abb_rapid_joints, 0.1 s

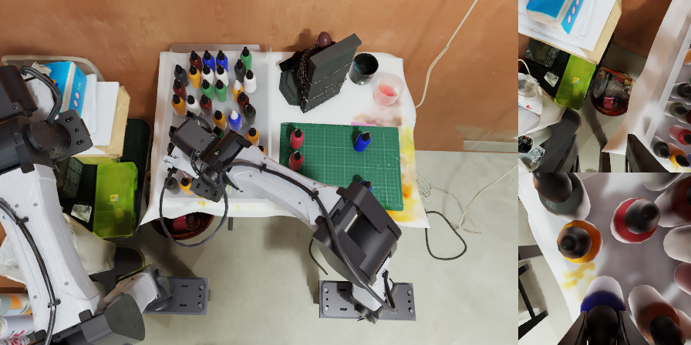R joints 54 112 86 -47 -6 -16, 245 132 83, 9 30 -95, 95 -33 -1, 19. L joints 26 74 88 -74 0 1, 264 353 278, 44 20 -88, 42 -91 0, 31. Camera 4 7 897, 31 1 -95, 3 -100 0
T_ROB_R: MoveAbsJ [53.8,112.2,86.4,-47.2,-5.7,-16.4], vmax, fine, tool0;
T_ROB_R: g_MoveTo 19.5;
T_ROB_L: MoveAbsJ [25.6,74.5,87.7,-74.3,0.5,0.5], vmax, fine, tool0;
T_ROB_L: g_MoveTo 30.8;

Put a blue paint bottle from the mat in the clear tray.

T_ROB_R: MoveAbsJ [54.0,112.3,84.6,-44.3,-5.3,-16.2], vmax, fine, tool0;
T_ROB_R: g_MoveTo 0.0;
T_ROB_L: g_MoveTo 30.1;
